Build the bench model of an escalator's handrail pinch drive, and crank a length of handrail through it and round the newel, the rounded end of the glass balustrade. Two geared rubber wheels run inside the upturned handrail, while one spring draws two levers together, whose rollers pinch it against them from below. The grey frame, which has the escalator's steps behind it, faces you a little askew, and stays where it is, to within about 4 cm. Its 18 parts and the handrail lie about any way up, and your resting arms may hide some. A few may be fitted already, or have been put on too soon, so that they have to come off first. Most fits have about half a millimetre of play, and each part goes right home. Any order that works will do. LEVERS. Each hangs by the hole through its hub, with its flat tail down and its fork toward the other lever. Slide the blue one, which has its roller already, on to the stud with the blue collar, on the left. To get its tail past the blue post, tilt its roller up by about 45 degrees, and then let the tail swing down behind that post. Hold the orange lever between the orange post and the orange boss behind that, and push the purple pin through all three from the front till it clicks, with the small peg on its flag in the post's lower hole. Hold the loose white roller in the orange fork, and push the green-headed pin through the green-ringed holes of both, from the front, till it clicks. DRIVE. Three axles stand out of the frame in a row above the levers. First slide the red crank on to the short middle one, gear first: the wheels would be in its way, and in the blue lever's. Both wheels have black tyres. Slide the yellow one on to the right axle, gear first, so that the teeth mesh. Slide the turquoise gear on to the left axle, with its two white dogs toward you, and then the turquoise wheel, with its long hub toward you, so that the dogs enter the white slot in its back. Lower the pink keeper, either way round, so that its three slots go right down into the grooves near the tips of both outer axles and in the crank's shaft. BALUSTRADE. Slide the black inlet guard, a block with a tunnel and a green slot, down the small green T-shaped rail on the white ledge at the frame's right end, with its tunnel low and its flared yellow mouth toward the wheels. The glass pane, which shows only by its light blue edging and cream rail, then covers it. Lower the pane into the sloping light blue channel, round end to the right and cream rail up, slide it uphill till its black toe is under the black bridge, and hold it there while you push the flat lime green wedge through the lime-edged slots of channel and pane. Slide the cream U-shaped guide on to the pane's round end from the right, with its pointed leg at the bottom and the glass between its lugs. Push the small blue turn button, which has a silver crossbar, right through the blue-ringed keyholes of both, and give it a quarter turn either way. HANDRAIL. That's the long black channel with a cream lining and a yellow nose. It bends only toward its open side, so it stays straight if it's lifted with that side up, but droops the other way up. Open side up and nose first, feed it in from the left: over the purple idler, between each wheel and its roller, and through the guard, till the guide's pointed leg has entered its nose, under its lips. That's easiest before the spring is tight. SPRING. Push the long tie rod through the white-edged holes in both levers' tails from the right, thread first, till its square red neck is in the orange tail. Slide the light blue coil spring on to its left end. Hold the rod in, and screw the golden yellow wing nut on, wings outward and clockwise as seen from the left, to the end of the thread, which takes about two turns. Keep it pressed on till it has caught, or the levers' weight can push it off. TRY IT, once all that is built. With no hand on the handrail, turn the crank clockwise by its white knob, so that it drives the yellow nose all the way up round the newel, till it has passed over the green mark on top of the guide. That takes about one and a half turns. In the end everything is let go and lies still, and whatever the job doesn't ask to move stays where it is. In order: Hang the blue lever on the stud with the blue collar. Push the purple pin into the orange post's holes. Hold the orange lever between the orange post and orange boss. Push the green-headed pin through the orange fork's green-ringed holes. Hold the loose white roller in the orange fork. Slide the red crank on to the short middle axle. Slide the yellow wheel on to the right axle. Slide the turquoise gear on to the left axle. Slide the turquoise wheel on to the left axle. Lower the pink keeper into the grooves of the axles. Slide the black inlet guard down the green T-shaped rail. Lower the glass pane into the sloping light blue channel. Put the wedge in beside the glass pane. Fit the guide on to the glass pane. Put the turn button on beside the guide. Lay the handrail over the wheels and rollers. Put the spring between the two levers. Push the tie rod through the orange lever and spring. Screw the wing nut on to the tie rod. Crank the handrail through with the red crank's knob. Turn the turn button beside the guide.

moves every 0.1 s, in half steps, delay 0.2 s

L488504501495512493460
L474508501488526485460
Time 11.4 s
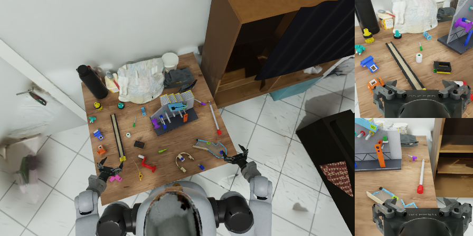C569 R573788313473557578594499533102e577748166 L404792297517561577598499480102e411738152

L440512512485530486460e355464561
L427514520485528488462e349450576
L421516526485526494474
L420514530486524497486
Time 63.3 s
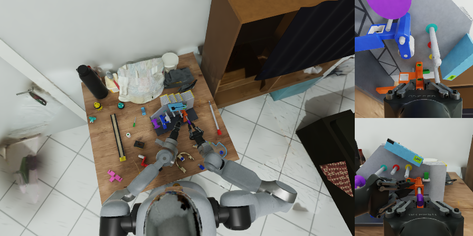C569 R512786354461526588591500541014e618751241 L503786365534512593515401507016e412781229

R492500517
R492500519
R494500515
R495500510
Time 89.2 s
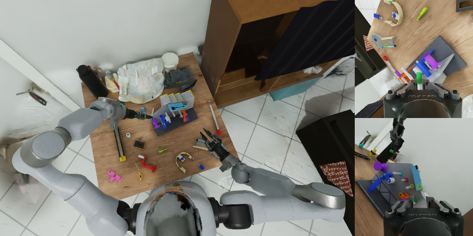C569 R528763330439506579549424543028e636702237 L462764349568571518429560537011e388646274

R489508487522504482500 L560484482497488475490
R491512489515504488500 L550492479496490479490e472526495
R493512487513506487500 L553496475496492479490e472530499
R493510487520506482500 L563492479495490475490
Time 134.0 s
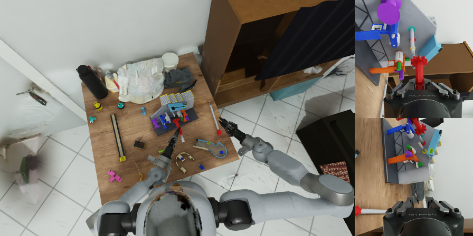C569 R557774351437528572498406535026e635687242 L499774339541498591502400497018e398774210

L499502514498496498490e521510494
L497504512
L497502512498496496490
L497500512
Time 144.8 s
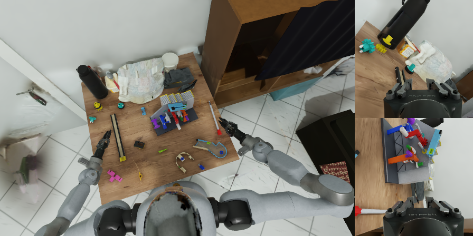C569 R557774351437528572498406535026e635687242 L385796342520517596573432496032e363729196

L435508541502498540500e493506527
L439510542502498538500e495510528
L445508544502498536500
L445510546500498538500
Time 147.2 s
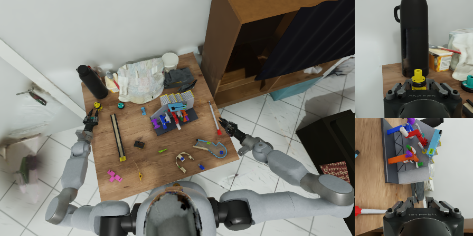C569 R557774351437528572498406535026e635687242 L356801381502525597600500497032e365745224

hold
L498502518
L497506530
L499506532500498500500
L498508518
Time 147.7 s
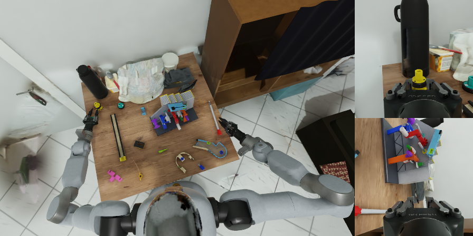C569 R557774351437528572498406535026e635687242 L356801383502525597600500498032e366747225

L500506516
L500506516
L502506516
L501506514
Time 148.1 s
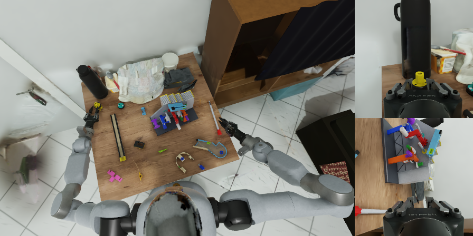C569 R557774351437528572498406535026e635687242 L356802388501525597600500499032e368749230

L501506512
L501504508
L503504508
L503504510
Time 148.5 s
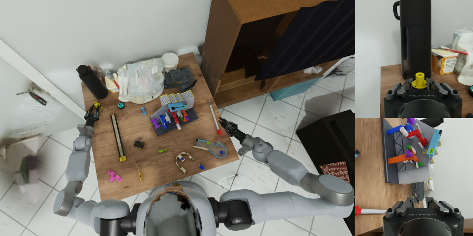C569 R557774351437528572498406535026e635687242 L355803390501525597600500499032e369750232

L503504508
L502502504500500500468
L502502502500500500468
L504502500500500500479
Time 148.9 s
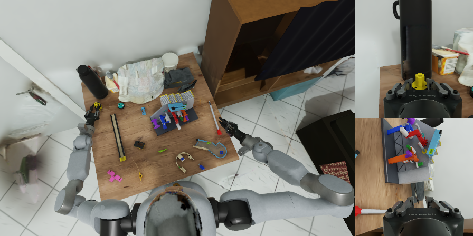C569 R557774351437528572498406535026e635687242 L355803391501525597600500499027e370751234

L504502500500500500481
L504502500500500500481
L504502500500500500481
hold
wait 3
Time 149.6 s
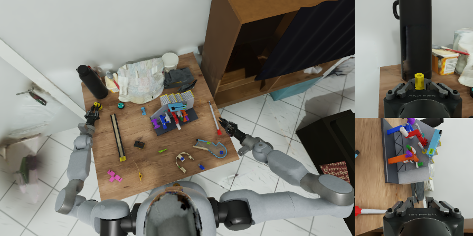C569 R557774351437528572498406535026e635687242 L356803392501524597600500499020e370751233

L500486500
L500472500
L518440478500502500490
L539414456
L561422456500510504490
L572442463497518506490
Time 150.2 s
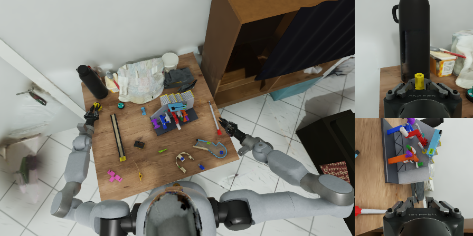C569 R557774351437528572498406535026e635687242 L357798388501526597600500499020e367747230

L560452464497518506490
L534466480498510504490e486472478
L538468480498514504490e488474483
L551466473495520508490
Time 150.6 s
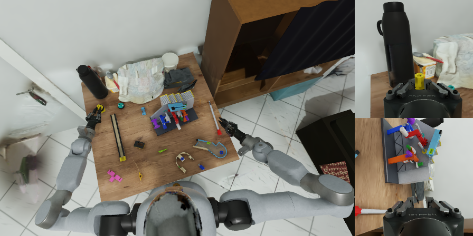C569 R557774351437528572498406535026e635687242 L370787379510529595599504489020e360735220

L556460468495522510490
L538468482497514506490
L540474482497514506490
L551472475495520508490
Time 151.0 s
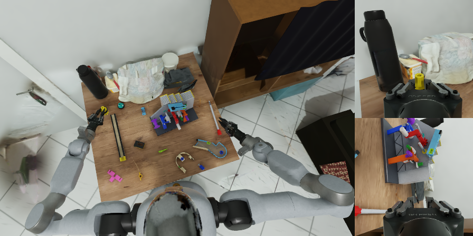C569 R557774351437528572498406535026e635687242 L378783374519533592597508477020e357727218

L559464474495524510490
L559468472493524511490
L563470471493524511490
L559470476495522510490e491448507
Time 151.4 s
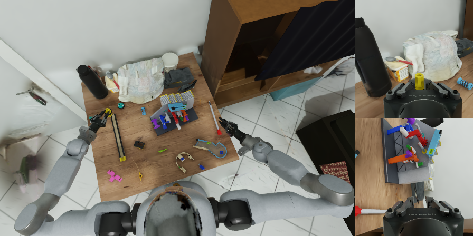C569 R557774351437528572498406535026e635687242 L388779369529539587592512463020e354717218

L563472477495522510490e495452510
L565474475495524512490
L561472476497524512490
L561476476495524512490
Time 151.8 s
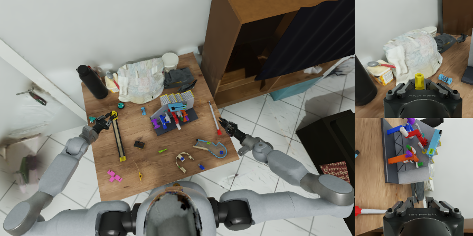C569 R557774351437528572498406535026e635687242 L400775363540546579584517448020e352705220

L563480473495524513490e501472512
L563478477497522512490e501484508
L565474479497522512490
L567476477497524514490
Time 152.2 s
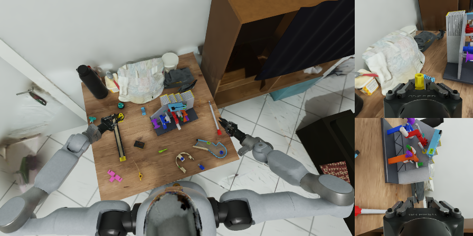C569 R557774351437528572498406535026e635687242 L412772357548553570573521435020e352693225

L565478479497522512490
L565482479497522512490
L569482477497524514490
L565480479497524514490
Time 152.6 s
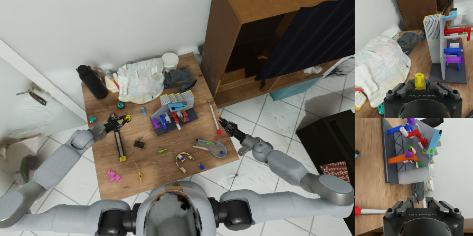C569 R557774351437528572498406535026e635687242 L425769352553560560560525424020e353684231

L565482479497524514490
L569484479499524514490e520458542
L564484481499522512490e518466538
L564486481499522514490
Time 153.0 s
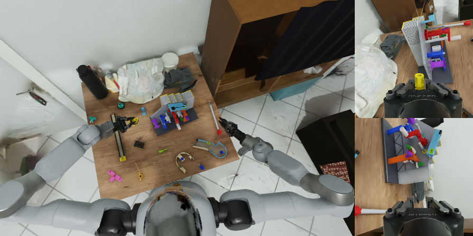C569 R557774351437528572498406535026e635687242 L437766348555567550543528414020e357673239

L568486481500524516490
L564486481501522514490
L562488481499522514490
L569488479500524516490
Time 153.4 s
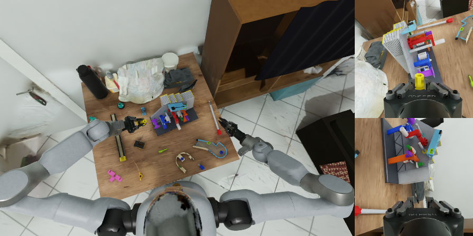C569 R557774351437528572498406535026e635687242 L451764343555574539524531408020e363663249

L562488485501522514490
L560492484500522516490
L566492485502524518490e547468551
L558488488503520512490e536478538
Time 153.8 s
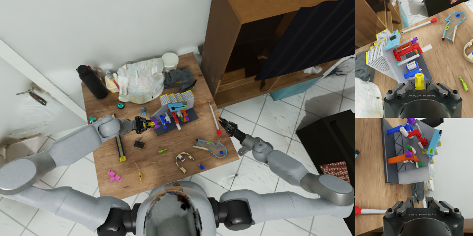C569 R557774351437528572498406535026e635687242 L462763339551580530506532405020e371655258

L558494486502522514490
L566496485504526521490
L553492492504520515490
L551494491504520515490
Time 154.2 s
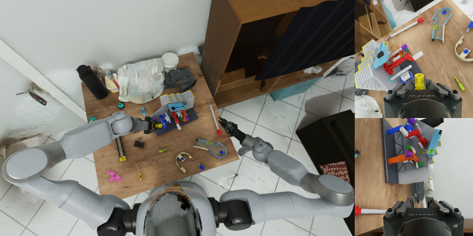C569 R557774351437528572498406535026e635687242 L473763336546585525490533406020e380649266

L559498490506526521490
L576496488508532523490e583472547
L569498491508530523490e584478543
L569500491510530523490
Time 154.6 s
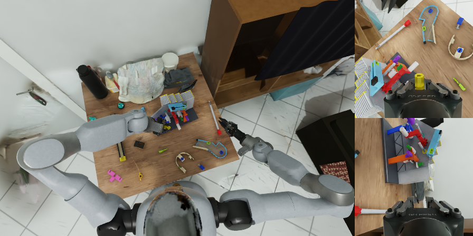C569 R557774351437528572498406535026e635687242 L484762333538590520469533411020e394642274

L567500495510530523490
L561504496510530521490
L558506500512530521490e573502532
L555508498512530523490e567512533
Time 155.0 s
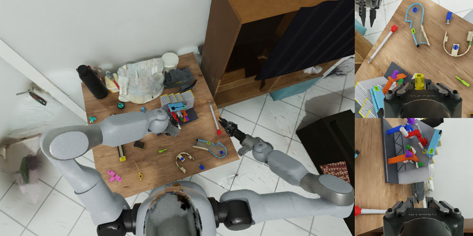C569 R557774351437528572498406535026e635687242 L496764331526595519446530422020e412638282

L557510498510530521490
L550512503512530521490
L544516507514528522490e563520529
L539522510514528522490e551534534
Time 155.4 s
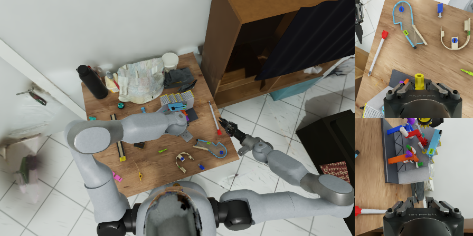C569 R557774351437528572498406535026e635687242 L505766331514597522426525438020e427639288

L537528510510528519490
L518528516507520513490
L504524521504508504490e488548535
L496520520e474548533
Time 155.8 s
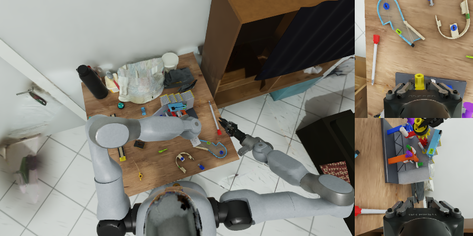C569 R557774351437528572498406535026e635687242 L511771334504596529412517456020e438644293

L501516512500502500490
L503510510
L499508510e482532518
L499508508500502500490e475540524
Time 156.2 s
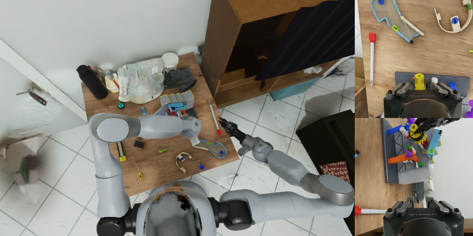C569 R557774351437528572498406535026e635687242 L510776337503595530410516458020e435652299

L504508504
L506506505500502500490
L503506508
L501504506e482534516
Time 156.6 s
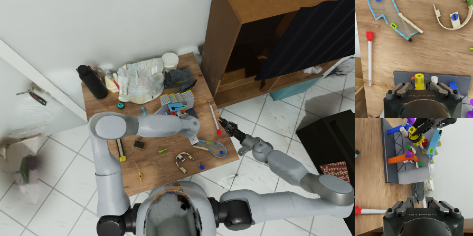C569 R557774351437528572498406535026e635687242 L509778339503595530410515459020e432657301

Le480532514
L508498497
L508494499
L506496499
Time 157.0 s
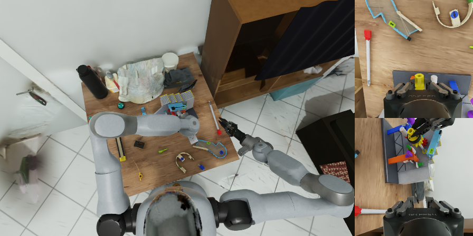C569 R557774351437528572498406535026e635687242 L508779340502595530410515460020e430661303

hold
hold
hold
hold
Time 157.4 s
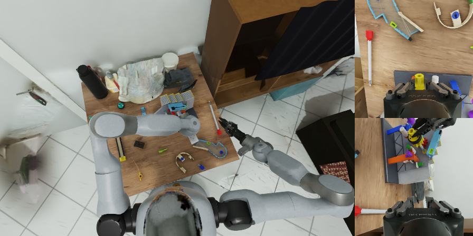C569 R557774351437528572498406535026e635687242 L509778340503595530410515460020e430661303

hold
L500500502500502500490
L500498504498502500490
L495498508
L495498513e479530510
L495500508e478536514
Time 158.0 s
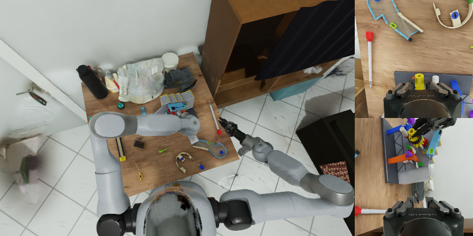C569 R557774351437528572498406535026e635687242 L509778340503595530409515461020e430661303

L499502506
L499500510
L497500510
L495500510e485524506
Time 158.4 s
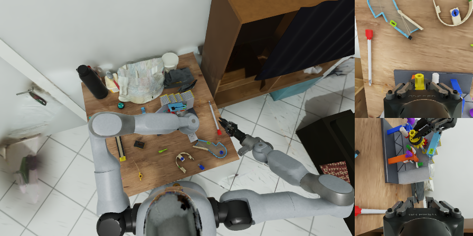C569 R557774351437528572498406535026e635687242 L508778342503596529409515461020e427666305

L493500511e483530508
L497500508
hold
hold
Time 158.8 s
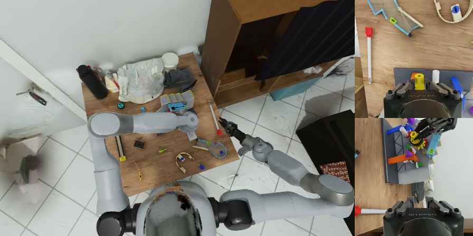C569 R557774351437528572498406535026e635687242 L507778344503596529409515460020e425669306

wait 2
L492500515
L487500529
L482500538
L482500538e483522504
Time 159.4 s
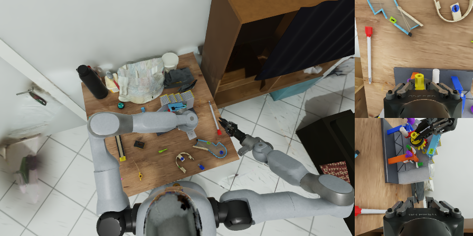C569 R557774351437528572498406535026e635687242 L507778345503596529409515461020e424670306

L482500540e483528506
L484500535
L489500523
L490500519
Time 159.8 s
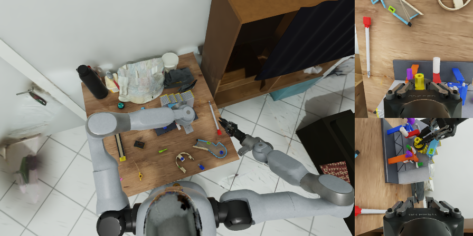C569 R557774351437528572498406535026e635687242 L504778353503596529409515461020e421673306

L490500519
L490500521e494520503
L492500517e493522505
L493500513
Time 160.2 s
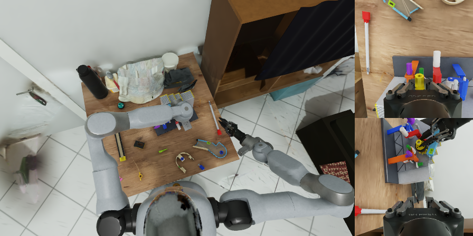C569 R557774351437528572498406535026e635687242 L502778357503596529409515461020e420674306

L495500512
L495500508
L495500510
L495500510
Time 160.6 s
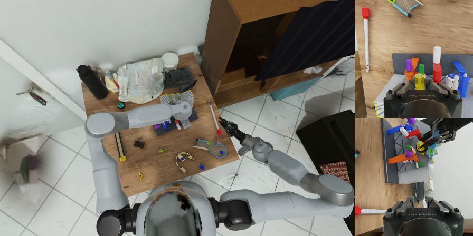C569 R557774351437528572498406535026e635687242 L501778359503596529409515461020e419676307

L495500510e498514504
L495500510e496514504
L495500508
L495500508
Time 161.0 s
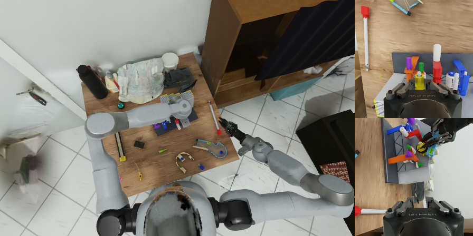C569 R557774351437528572498406535026e635687242 L500778360503596529409515461020e418677307

L497500506
L497500506
L497500506
L498500504
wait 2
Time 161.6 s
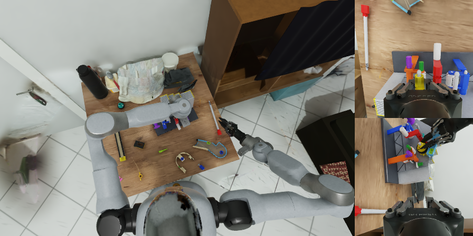C569 R557774351437528572498406535026e635687242 L500778360503596529409515461020e418678307

L498500500500500502515
L498500500500500502515
L500500500500500500513
L502500496498500500505
L502502496
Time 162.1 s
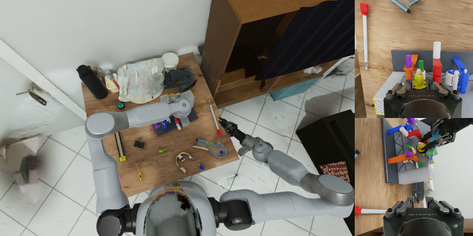C569 R557774351437528572498406535026e635687242 L500778361503596529409515460033e418678307

hold
hold
L503488494
L501476492500500498500
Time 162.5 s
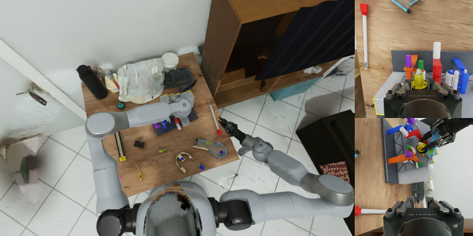C569 R557774351437528572498406535026e635687242 L500778361502596529409514460034e418678307

L499444486
L496424477
L481412470502502500500
L460416464
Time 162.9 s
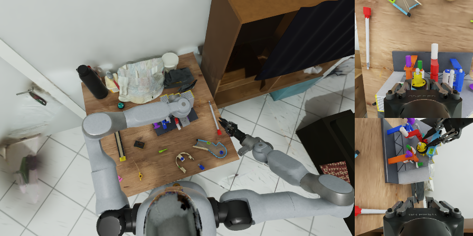C569 R557774351437528572498406535026e635687242 L499771358503596529410515460034e416674305

L441446470508504503500
L436474479513508505500e448450456
L428492478513510507500e451452454
L453494485507506507500
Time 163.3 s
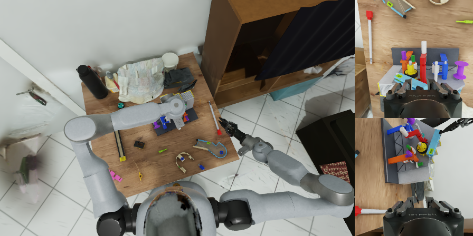C569 R557774351437528572498406535026e635687242 L491757353503595533409516462034e407666299

L453502489507506507500
L439504491513510507500
L423506490515510510500
L455508487507506507500e473486473
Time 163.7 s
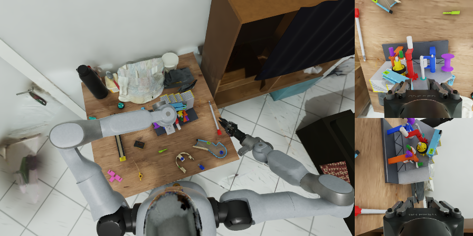C569 R557774351437528572498406535026e635687242 L480756351501592540406514468034e399660292

L457508489508506505500
L440508496511508507500
L423514490511508509500
L455510489507506507500
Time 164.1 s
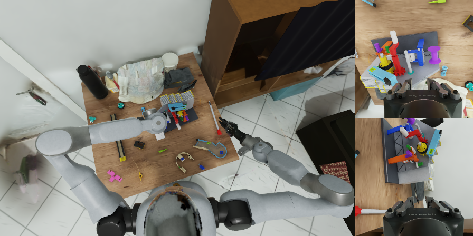C569 R557774351437528572498406535026e635687242 L466757351498587549404512475034e390659285

L455512491507506507500
L442512496511508507500
L424520492511508509500
L457514491506506505500
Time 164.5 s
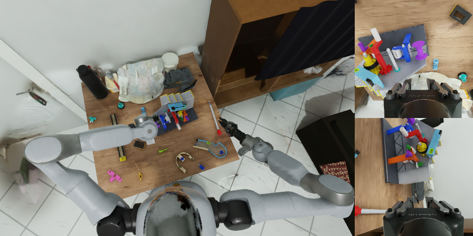C569 R557774351437528572498406535026e635687242 L457758350497584554402509480034e383660279

L457514491506504505500
L442512498509506509500
L427524490509508509500
L456514493506506505500
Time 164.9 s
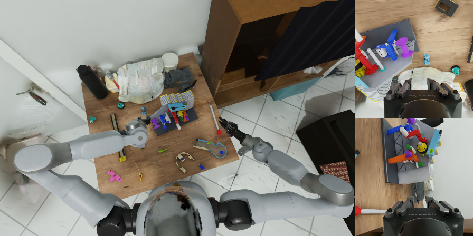C569 R557774351437528572498406535026e635687242 L446761350495580560401505485034e375663272

L455518491503504506500
L444516500509506509500
L426528494509506509500
L456518493506504505500
